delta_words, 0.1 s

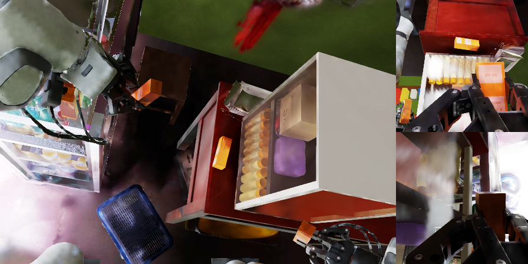R 490 748 12, -61 65 45, -57 4 -82, 24. L 55 668 302, 65 76 -1, 2 -1 100, 30. Camera 1751, 26 91 32, 96 -27 0

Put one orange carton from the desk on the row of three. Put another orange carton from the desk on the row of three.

R left 33 up 3 ccw 2 close 24 L left 28 up 13 away 12 tipnear 2 cw 1 tipright 3 close 30
